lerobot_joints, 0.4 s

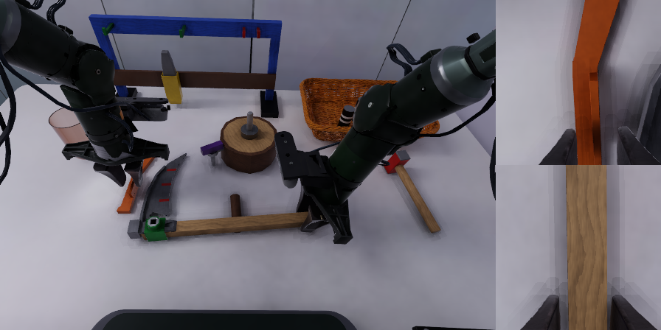R joints 25 108 -41 32 30 -99, 222 -134 21, -7 26 -96, 99 10 -5, 29. L joints -21 108 -56 3 41 -26, 289 187 40, -1 1 -100, 2 -100 -1, 24. Camera -19 -18 439, 65 -3 -76, 0 -100 3
{"right_j1.pos": 24.7, "right_j2.pos": 108.1, "right_j3.pos": -41.5, "right_j4.pos": 32.1, "right_j5.pos": 29.7, "right_j6.pos": -98.9, "right_grip.pos": 29, "left_j1.pos": -20.5, "left_j2.pos": 108.3, "left_j3.pos": -55.8, "left_j4.pos": 2.6, "left_j5.pos": 41.3, "left_j6.pos": -25.9, "left_grip.pos": 24}

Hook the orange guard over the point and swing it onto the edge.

{"right_j1.pos": 24.7, "right_j2.pos": 108.1, "right_j3.pos": -41.5, "right_j4.pos": 32.1, "right_j5.pos": 29.7, "right_j6.pos": -98.9, "right_grip.pos": 28, "left_j1.pos": -20.2, "left_j2.pos": 109.9, "left_j3.pos": -54.5, "left_j4.pos": 2.7, "left_j5.pos": 37.8, "left_j6.pos": -25.8, "left_grip.pos": 24}
